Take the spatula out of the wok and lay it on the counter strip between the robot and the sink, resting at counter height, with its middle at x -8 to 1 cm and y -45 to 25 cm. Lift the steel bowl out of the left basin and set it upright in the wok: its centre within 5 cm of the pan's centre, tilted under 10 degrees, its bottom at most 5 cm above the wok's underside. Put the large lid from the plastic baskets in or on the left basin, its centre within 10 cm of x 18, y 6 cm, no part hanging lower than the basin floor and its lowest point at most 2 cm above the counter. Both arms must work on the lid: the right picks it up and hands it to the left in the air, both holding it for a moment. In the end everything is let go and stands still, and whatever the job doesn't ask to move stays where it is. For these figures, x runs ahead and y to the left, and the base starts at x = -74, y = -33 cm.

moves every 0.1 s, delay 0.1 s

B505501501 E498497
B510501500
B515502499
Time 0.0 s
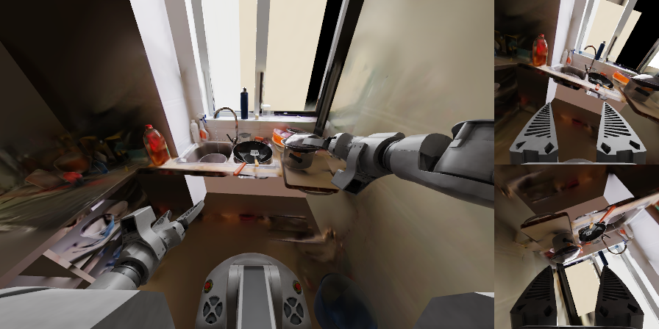C533 R566554365500539592407467514119e634547242 L444602340501536593595470511119e457562177 E500533

B519503499
B521503499
B522504499
B522504499
B522504499
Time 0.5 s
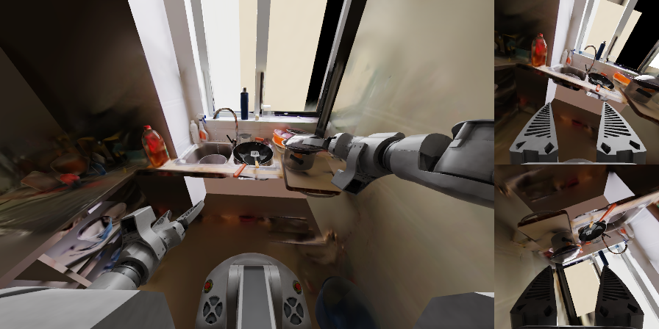C533 R564554362500539592407467514119e632547238 L442603337501536593595470510119e455562173 E500533

B522504499
B522504499
B522504499
B522504498
B521504498
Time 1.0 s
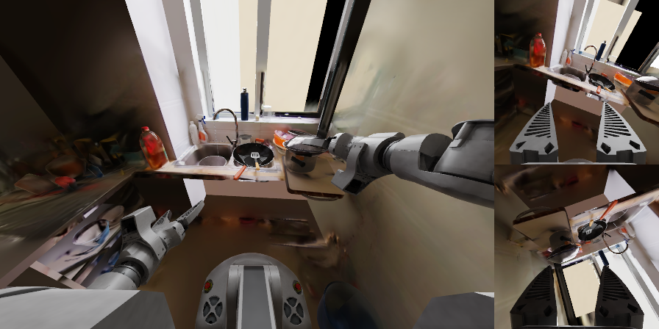C533 R565555362499539592407467514119e634548238 L443604336501536593595470511119e457563172 E500533

B521504498
B521504498
B522504498
B522504499
B522504499
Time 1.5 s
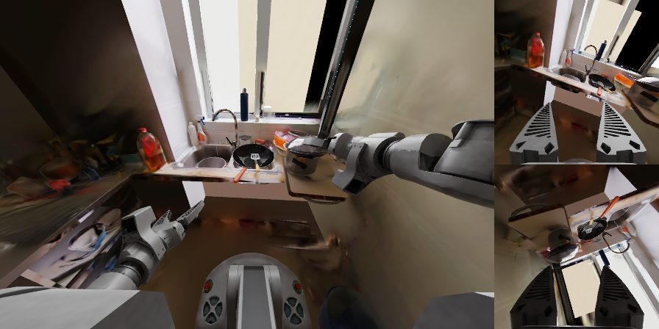C533 R562557359500539592407467514119e631550236 L440606334501536593595470511119e454566170 E500533

B522504498
B522504498
B522504498
B522504498
B522504499
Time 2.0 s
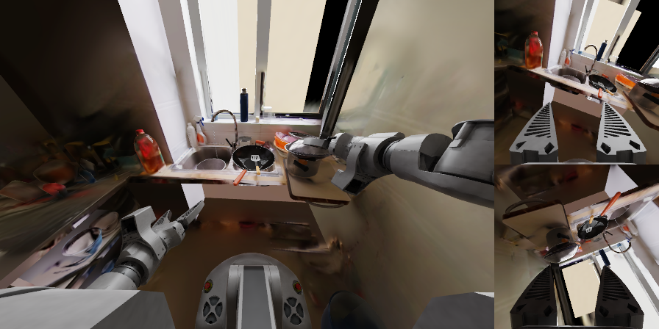C533 R566554363499539592407467513119e635546239 L444602336500536593595470511119e458562173 E500533

B522504499
B522504499
B522504498
B522504498
B521504498
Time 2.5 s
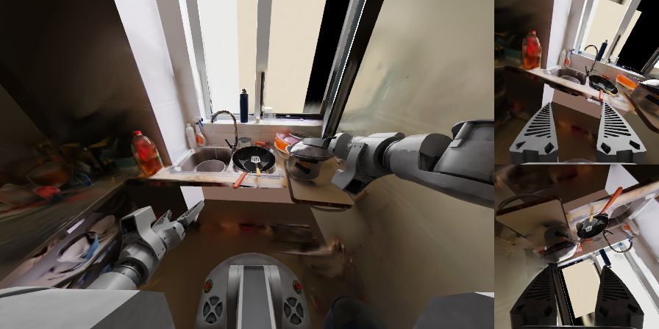C533 R566555361501539592407467515119e634547237 L444603337502536593595470510119e456563173 E500533

B521504498
B521504499
B522504498
B522504498
B522504498
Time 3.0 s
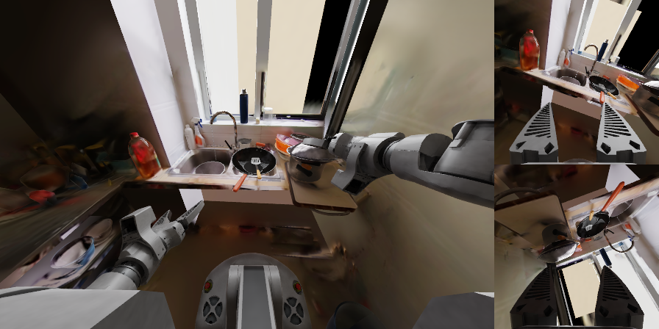C532 R564555368500539592407467514119e632547244 L442603343501536593595470510119e455563179 E500533

B522504499
B522505499
B522505499
B522504498
B522504498
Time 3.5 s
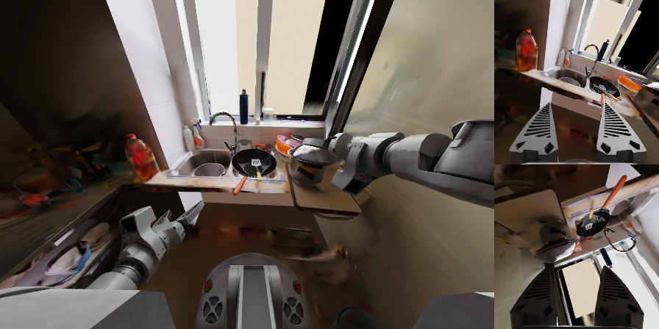C533 R568551363501539592407467515119e636544239 L446600339502536593595470510119e458560175 E500533

B522504498
B522504498
B522504498
B521504499
B521504499
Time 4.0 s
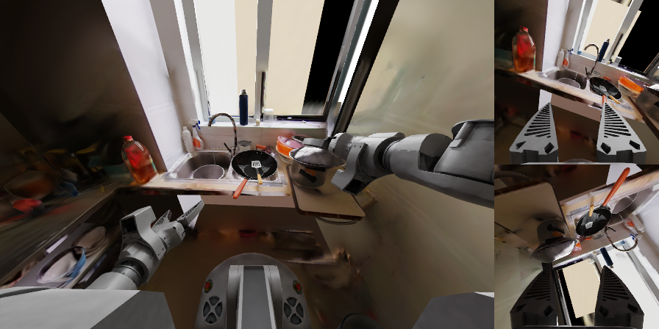C533 R566554362499539592407467513119e636546239 L445602335500536593595470512119e459562172 E500533

B521504499
B522504498
B522504498
B522504498
B522504498
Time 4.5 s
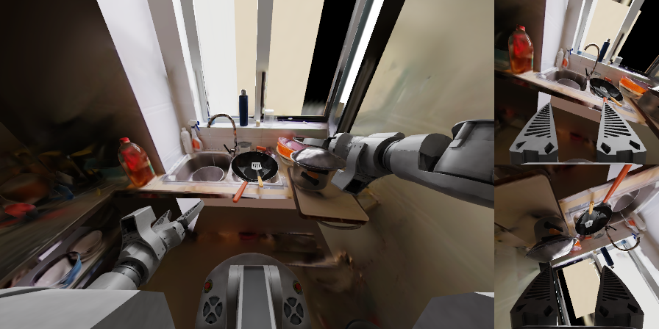C533 R561555366499539592407467514119e630547242 L439603340501536593595470511119e453563176 E500533

B522504499
B522504499
B522504498
B522504498
B522504498
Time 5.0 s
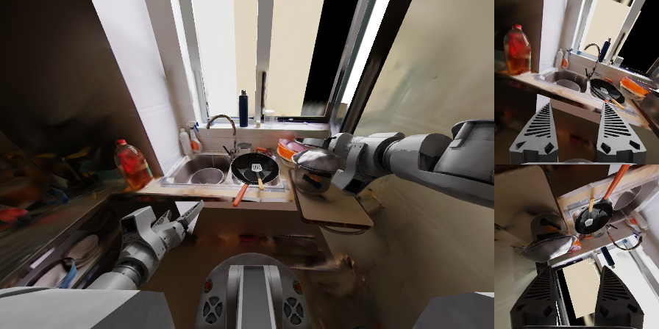C533 R564557360499539592407467514119e633549237 L443605334501536593595470511119e456565171 E500533

B522504499
B521505499
B521505498
B521504498
B522504498
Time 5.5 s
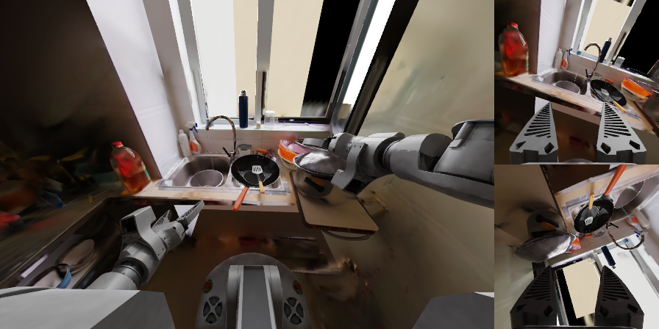C533 R565557358501539592407467515119e632549233 L442605334502536593595470510119e454565170 E500533

B522504498
B522504499
B522504499
B522504498
B522504498
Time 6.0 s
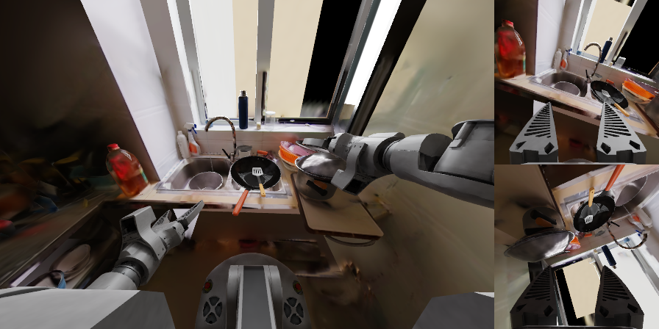C532 R566555364500539592407467514119e635547240 L444603338501536593595470511119e458563174 E500533

B522504498
B522504499
B522504499
B521504498
B521504498
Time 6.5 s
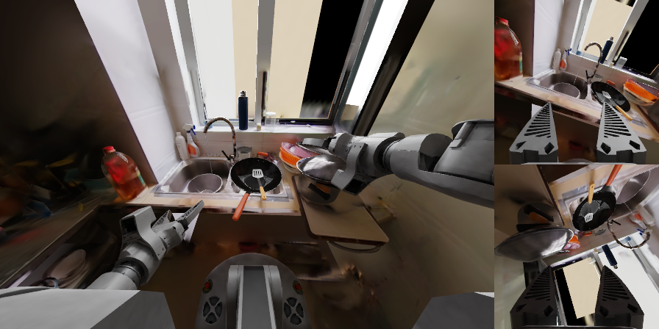C533 R567550361499539592407467513119e636543237 L445599335501536593595470511119e459559171 E500533

B521504498
B522504498
B522504499
B522505499
B522505499
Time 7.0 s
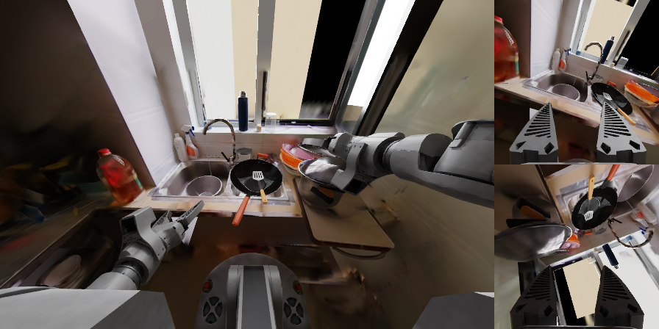C533 R565556363500539592407467514119e633548239 L443604337501536593595470511119e456564173 E500533

B522505498
B522504498
B522504498
B522504498
B522504498
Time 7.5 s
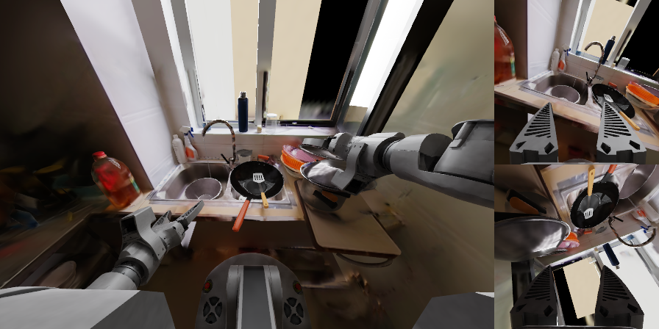C533 R562556362500539592407467514119e630548238 L440604337501536593595470510119e452564173 E500533

B522504499
B521504499
B521504499
B521504498
B522504498
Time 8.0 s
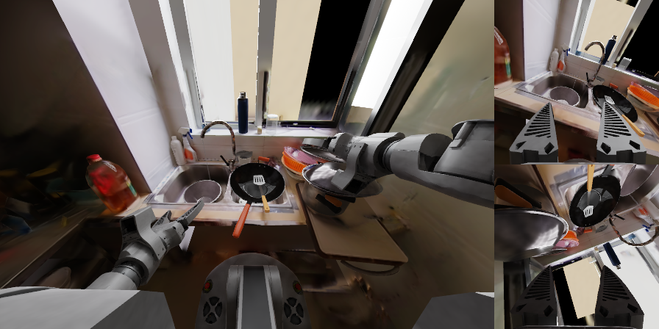C533 R564554364500539592407467514119e633547240 L443603338501536593595470511119e456562175 E500533

B522504498
B522504499
B522504499
B522504498
B517504498
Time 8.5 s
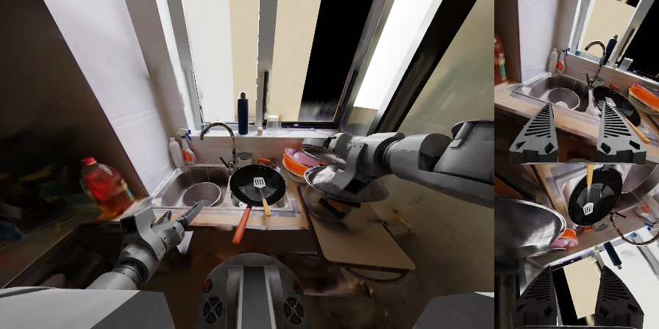C533 R565554362500539592407467514119e634546238 L443602336501536593595470511119e457562173 E500533

B512503499
B507502499
hold
hold
hold
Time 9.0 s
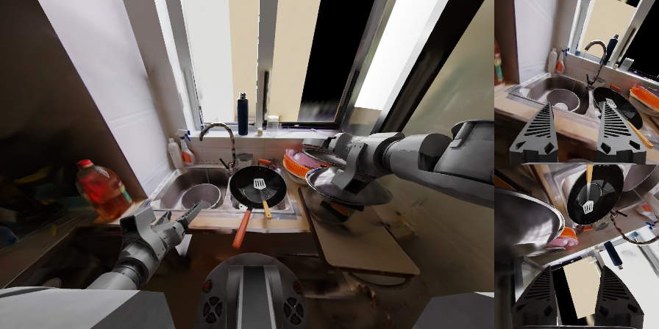C534 R558559359501539592407467515119e625551235 L436607335502536593595470509119e447567171 E500533

hold
R493504503498497500500 L498500501501500497500
R486508506497494501500 L497499503502500495500
R474514511494488501489 L494500505504501490485e488508503
R465520515492484502489 L491499507505502486485e482511505
R467517515493485501490 L490498510506502484482
R472516512493487500495 L491498511507502483490
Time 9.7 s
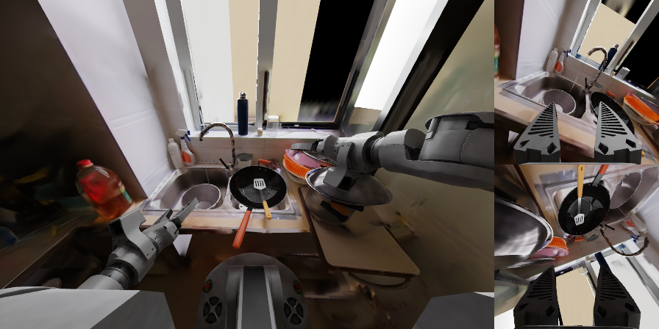C534 R547566364483547586407465501106e626548239 L433607337509529595589454506100e443571173 E500533

R477515509494490500493 L488500513504503486485e470518513
R480513508495492500500 L487500515500505489490e454518515
R483511506496493500495 L487502519494510496487
R487500507499494500500 L486502523490513500492
R489486511502494500495 L488499526488515502489
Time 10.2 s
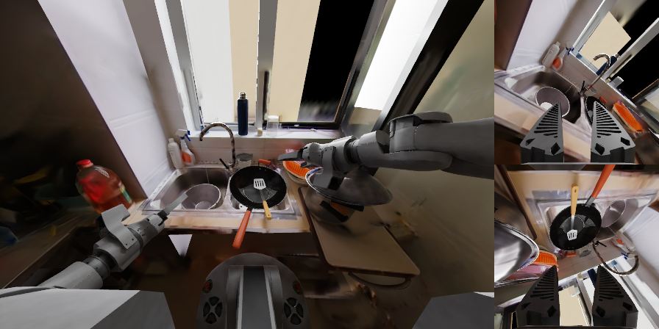C534 R536578367470557576408463491097e626545248 L425607344522528593578438500076e425579183 E500533

R489491509501495499500 L486499526488515503493
R489490510501495499494 L483498527488515504489
R489486511502494499500 L480498526488514504492e416458556
R489489511501494499493 L479499528489509504491e428445548
R488493509500494499495e495511526 L479505529489504504495
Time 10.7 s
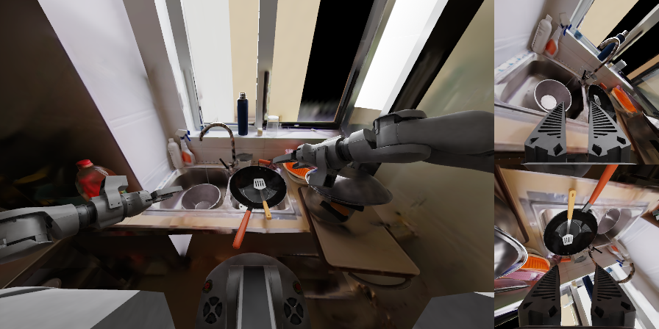C534 R530583368463562569409463484087e625549257 L418608356542548577579439495057e389577212 E500533

R486491511500494498491e486530536 L480506531491498503495
R483498510498493498494 L479503535493493503500e476467534
R479507508495492496489 L481503536493491503500e481469532
R480517506493493494492e471523546 L480506535493491503500
R479523504491495492489 L480503536494490503494
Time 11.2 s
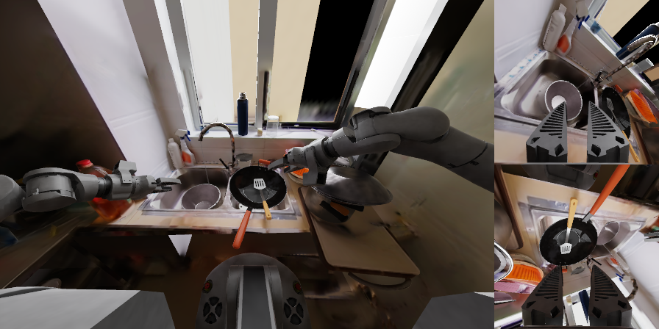C534 R525590370460570560408466479073e619559272 L410612370536561571581443509051e374561229 E500533

R480533500487497490493 L480502537494490503494
R484530499488500489493 L480501538495490503495
R488527500489502488500e482473538 L478498539495490503500
R492525500490504489495e490457535 L479496538495490502500
R498516508492506488500 L477492538496490503500
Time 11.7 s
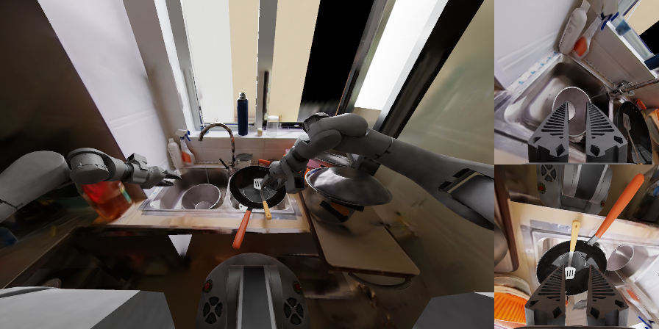C534 R517612366474589538404479482058e604563293 L402619386522572566580448529044e371549248 E500533

R496516509492506488494 L481488531499493502500e504502529
R494523505491505487500 L487483526501495501500e504512519
R494516506493503490500 L498494512
R493508506496502493500 L500494506
R496503503498501497500e487487510
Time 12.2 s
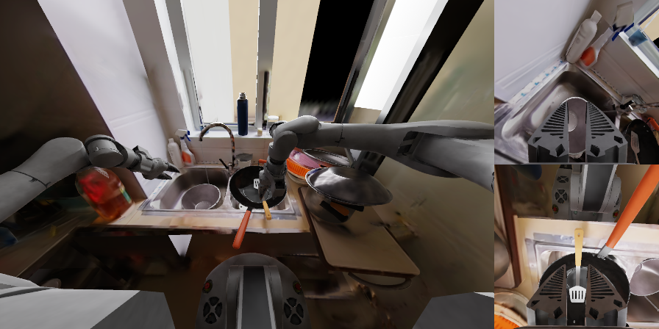C534 R517629365498598520400499494051e593546309 L396617398513575564578452541044e372547261 E500533

R497498503
R499496503 L500502499
L500502499
hold
hold
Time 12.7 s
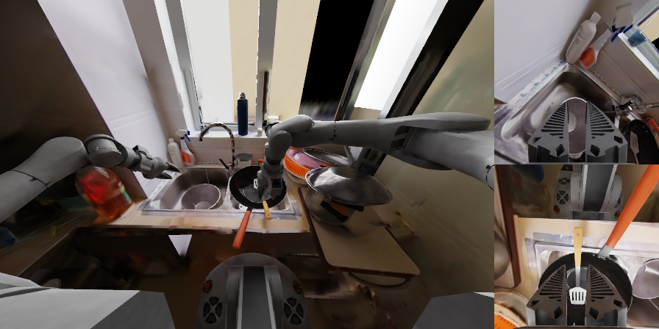C534 R516629366499598519400501494051e590543311 L396617398513575564578452541044e372547261 E500533

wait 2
R499508500500501500494
R499517500500501500494
R499525500500500500494
R499529500e496499502
R500523499e496492503
R499507507
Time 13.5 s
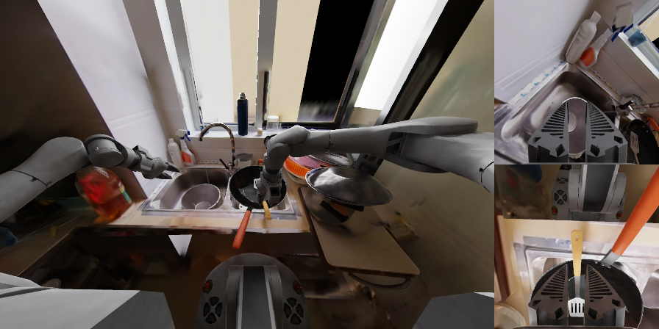C534 R516640365499598518400500495042e590545311 L396617398513575564578452541044e372547262 E500533

R499501506501501500464
R500501502500500499464e497496502
R500501500500500499485e498496502
R500500500500500500490
R500500499500500500490
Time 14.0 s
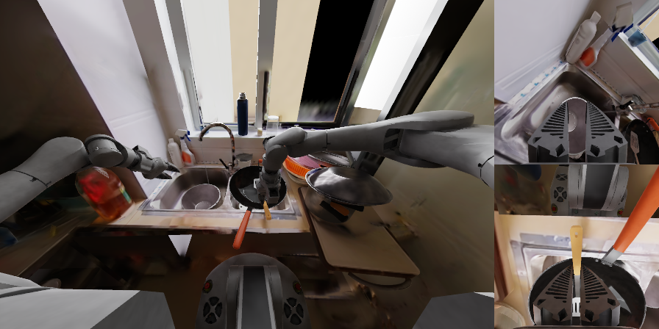C534 R516641367500598519400501495017e589542312 L396617398513575564578452541044e372547262 E500533

R500500499500500500490
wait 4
R501494500502499500490
R501487500503497500490
R500472502507494501490
R498461503509492501490e517469495
R486462501509486502490e511467497
